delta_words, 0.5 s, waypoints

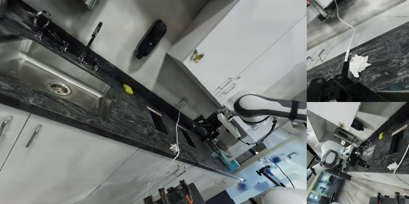R 458 158 535, -4 100 -3, -99 -4 14, 88. Camera 362, 24 28 93, 75 -66 0

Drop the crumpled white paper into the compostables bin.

R right 27 down 124 away 75 tipaway 1 cw 40 tipright 3
